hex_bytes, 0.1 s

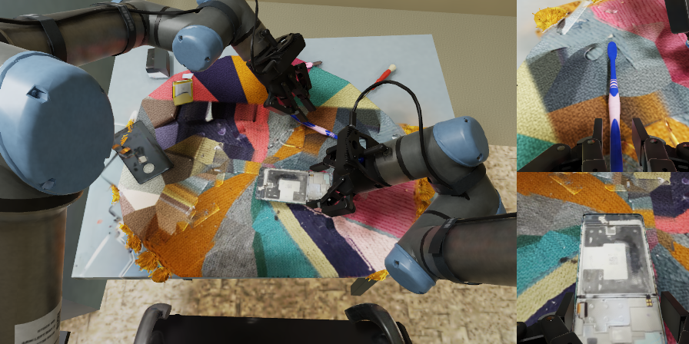R 74 728 324, -68 73 10, 14 0 99, 75. L 71 720 501, 58 71 -40, -57 0 -82, 28. Camera 765, -4 90 44, 100 5 0

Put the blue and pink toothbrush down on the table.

8087FB7FA80080080041580B7FD7F8800800800AE2
